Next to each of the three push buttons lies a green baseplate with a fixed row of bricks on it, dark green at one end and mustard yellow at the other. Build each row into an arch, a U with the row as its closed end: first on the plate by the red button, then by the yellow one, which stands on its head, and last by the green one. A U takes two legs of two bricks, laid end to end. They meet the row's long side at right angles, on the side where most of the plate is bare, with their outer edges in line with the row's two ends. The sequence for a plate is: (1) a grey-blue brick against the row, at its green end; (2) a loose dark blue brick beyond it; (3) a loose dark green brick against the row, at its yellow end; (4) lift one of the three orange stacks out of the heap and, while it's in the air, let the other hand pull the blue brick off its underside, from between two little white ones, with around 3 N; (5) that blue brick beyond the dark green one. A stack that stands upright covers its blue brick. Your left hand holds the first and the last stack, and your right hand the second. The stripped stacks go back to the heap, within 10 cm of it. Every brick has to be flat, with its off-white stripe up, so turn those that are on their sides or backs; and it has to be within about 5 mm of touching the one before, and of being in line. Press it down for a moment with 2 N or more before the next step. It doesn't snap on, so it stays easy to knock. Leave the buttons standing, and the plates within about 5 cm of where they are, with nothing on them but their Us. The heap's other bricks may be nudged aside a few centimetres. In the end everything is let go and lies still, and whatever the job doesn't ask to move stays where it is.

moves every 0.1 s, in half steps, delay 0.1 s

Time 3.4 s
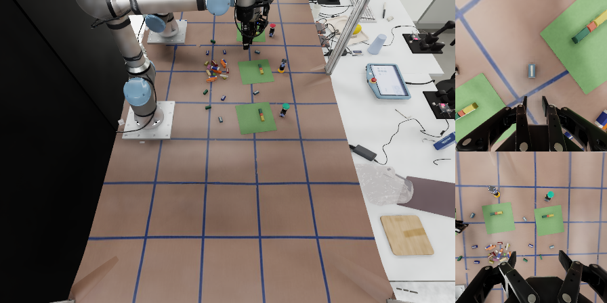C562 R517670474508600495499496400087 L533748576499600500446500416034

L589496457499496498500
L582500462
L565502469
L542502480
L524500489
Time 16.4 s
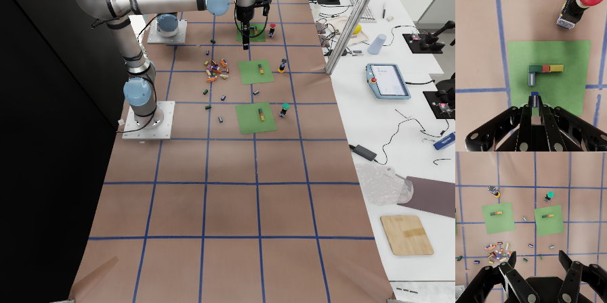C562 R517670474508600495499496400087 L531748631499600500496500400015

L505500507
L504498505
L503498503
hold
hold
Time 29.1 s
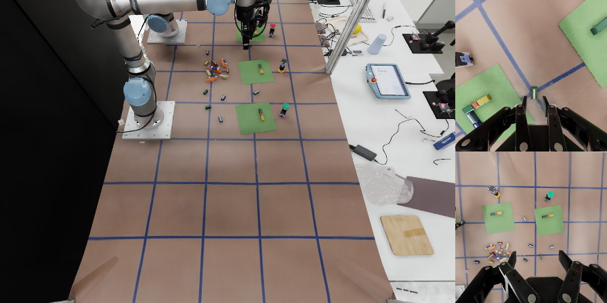C562 R517670474508600495499496400087 L533748587501600500448501415036

L504542499
L502544499
L499536498
L497528499
L497518499
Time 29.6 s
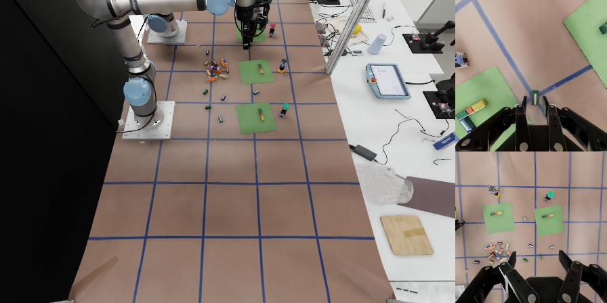C562 R517670474508600495499496400087 L534753587500600501448501414036

L497512499
L499508498498500501478
L499506498498500501478
L499500498500500500478
L500494500
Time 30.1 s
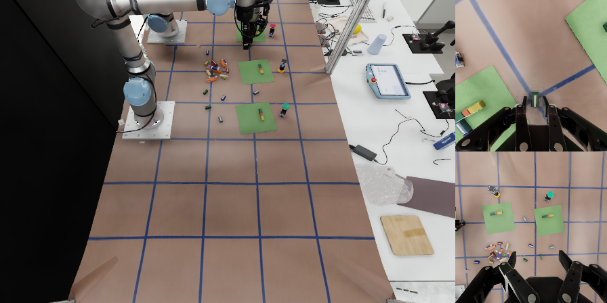C562 R517670474508600495499496400087 L534755586500600500448500414023

L503466514500492500492
L504442528500486500500
L514428576500462500500
L525424621499440498500
L530452651499422498500
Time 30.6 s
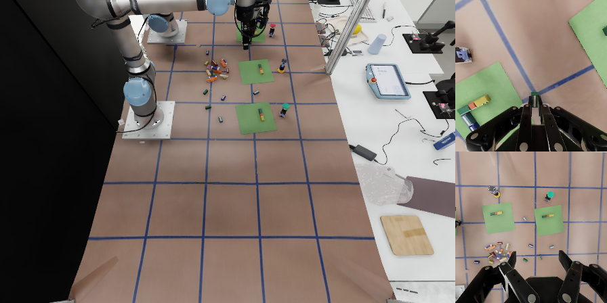C562 R517670474508600495499496400087 L534750590499600500454500411015

L534482671499412498500
L527502644500426500500
L522514614502442499500
L515514572502464499500
L510510543502480499500
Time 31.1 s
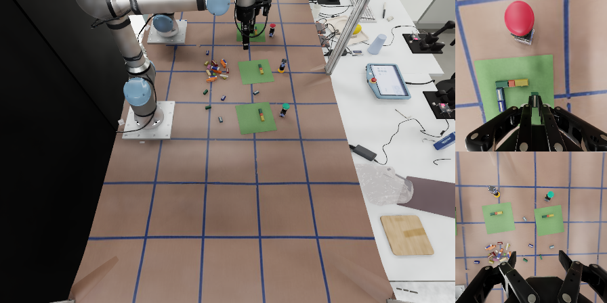C562 R517670474508600495499496400087 L538748612499600500492500400015

L507504523500490500500
L505500513
L503496507
L503496503
L501496502
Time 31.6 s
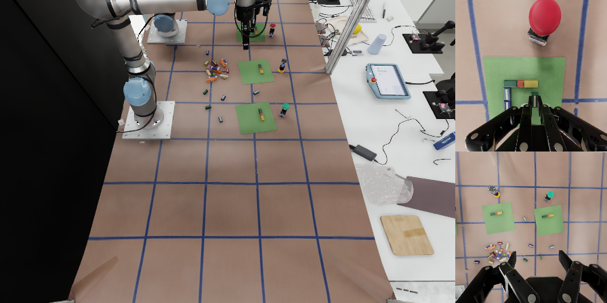C562 R517670474508600495499496400087 L539749615499600500496500400015

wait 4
L502504499
L504510499
L506520500
L508532499
L508534499
L508530499
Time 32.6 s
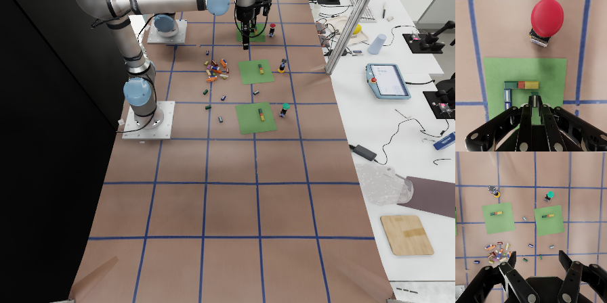C562 R517670474508600495499496400087 L540750615500600500497500400015

L506522498
L506518498
L503516497
L501514497
L499514498
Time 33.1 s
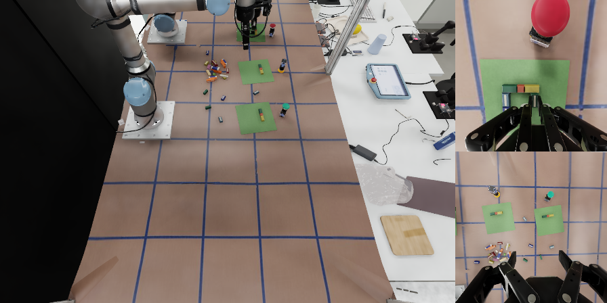C562 R517670474508600495499496400087 L541753615500600500497500400015

L499514498
L497512499
L497512497
L497510497
L497508497
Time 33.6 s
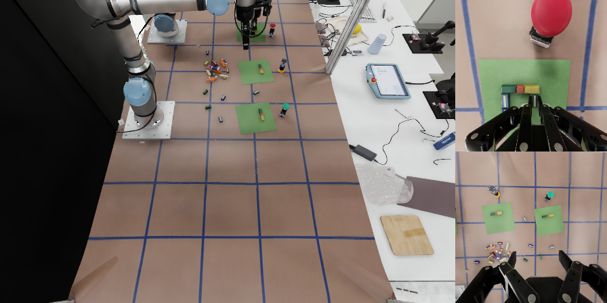C562 R517670474508600495499496400087 L541754615500600500497500400015

L497508497
L497506497
L497506497
L496506500
L496504500
L497504499
L497504499
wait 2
R513506506501488502460 L498500501500500500512
R526512511500478504460 L498498501500500500512
R572542532502438510460 L498490501500500500512
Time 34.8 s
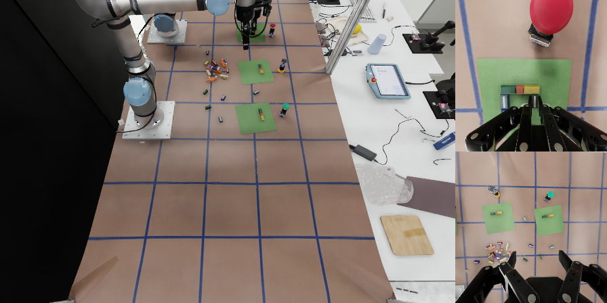C562 R518670474508600496502496400087 L541755615500600500497500400015

R614568551502402516490 L497482499500500500512
R624604555502392516461 L489448483502496499500
R624630555504392516476 L479416467501492497500
R591650542504422511487 L449410423501484497540
R560660528503448507486 L422414386501476497540
